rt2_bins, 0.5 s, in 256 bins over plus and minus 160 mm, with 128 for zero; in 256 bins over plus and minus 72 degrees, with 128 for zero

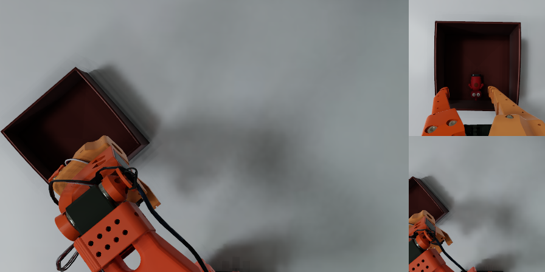R 160 151 77, 25 23 -94, 70 -71 1, 44. Camera 172 42 577, 4 -4 -100, 4 -100 4

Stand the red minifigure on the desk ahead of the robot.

0 128 128 99 129 126 128 156
